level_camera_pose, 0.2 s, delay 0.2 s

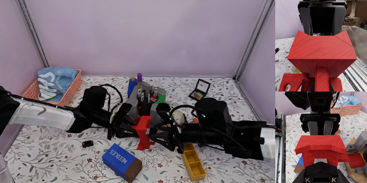R 55 471 352, -86 39 34, 36 -1 93, 44. L 0 501 373, 92 15 -35, -36 0 -93, 14. Camera 679, 0 65 76, 100 0 0
R514618338414539534536499593044 L500625343592515465464500407014

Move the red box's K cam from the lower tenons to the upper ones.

R513617338414538534536499593000 L500625343592515465464500407000
